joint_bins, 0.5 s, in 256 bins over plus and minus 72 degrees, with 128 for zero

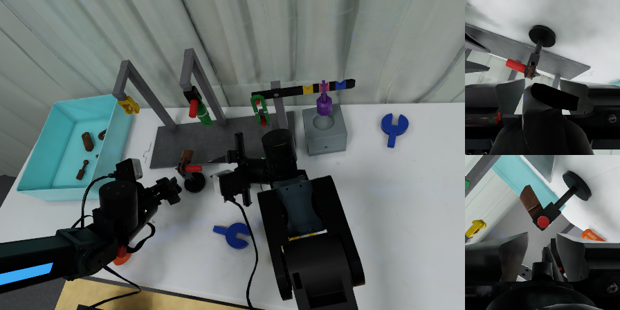R joints 19 144 85 37 -64 -70, 451 82 95, 5 98 -18, -70 -9 -71, 33. L joints -19 96 32 25 -17 -34, 392 187 114, 79 5 -61, -28 91 -29, 51. Camera 165 -189 705, 45 32 -84, 20 -95 -26

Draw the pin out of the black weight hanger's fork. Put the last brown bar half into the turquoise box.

128 128 128 128 128 128 102 151 133 149 102 172 122 155
